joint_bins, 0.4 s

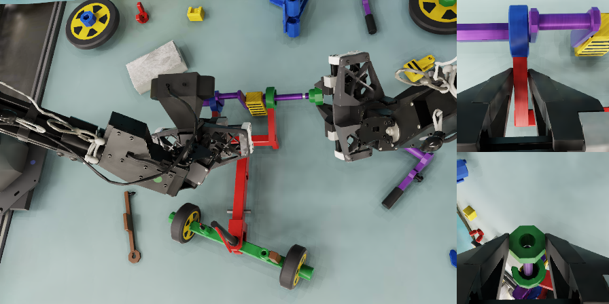R joints 6 2 59 -99 38 -101, 97 -141 58, 57 53 -63, -73 -3 -68, 27. L joints -10 30 7 42 70 -124, 57 35 41, 67 3 -74, 4 -100 -1, 10. Camera -244 -205 707, 34 29 -89, 10 -96 -27

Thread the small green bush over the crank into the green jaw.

127 131 123 129 127 126 58 128 128 128 128 128 128 0
